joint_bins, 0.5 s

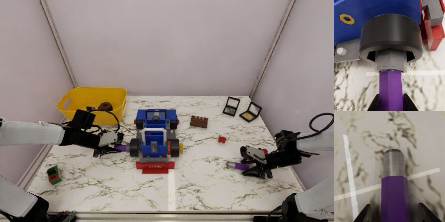R joints -14 86 32 -36 -44 -90, 215 -335 15, 17 68 -72, 97 -25 0, 52. L joints -19 86 38 -9 38 65, 278 206 59, 23 -70 -67, -96 -4 -29, 28. Camera -161 -1 647, 76 0 -65, 0 -100 1

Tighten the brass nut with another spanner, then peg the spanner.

128 128 127 128 128 129 32 128 128 128 128 128 128 0
